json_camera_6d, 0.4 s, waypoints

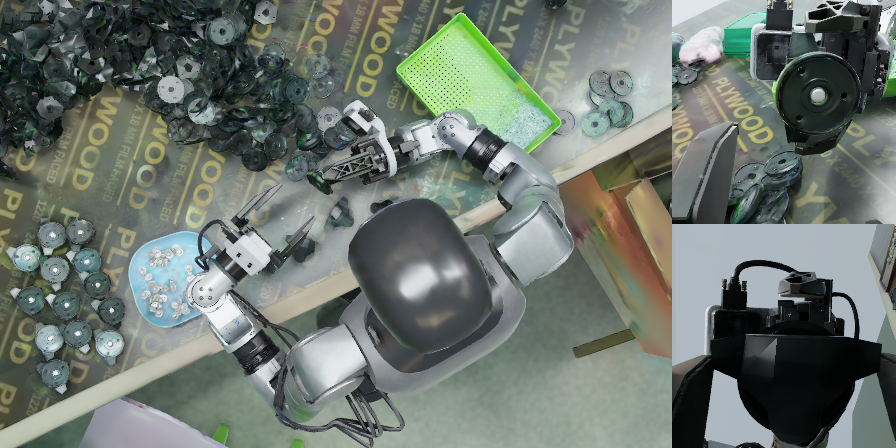R -19 -66 1054, -89 34 -29, -29 6 96, 60. L -61 -25 1042, 71 -70 7, 68 72 14, 61. Camera 1195, 1 -8 -100
{"right": {"position": [-0.019, -0.066, 1.054], "rotation": [-0.343, -0.938, -0.045, -0.285, 0.059, 0.957], "gripper": 0.060}, "left": {"position": [-0.061, -0.025, 1.042], "rotation": [0.146, 0.048, -0.988, 0.684, 0.717, 0.136], "gripper": 0.061}}

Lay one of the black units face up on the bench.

{"right": {"position": [-0.026, -0.067, 1.045], "rotation": [-0.302, -0.953, 0.027, -0.302, 0.122, 0.946], "gripper": 0.048}, "left": {"position": [-0.056, -0.027, 1.038], "rotation": [0.119, 0.078, -0.990, 0.683, 0.717, 0.139], "gripper": 0.060}}
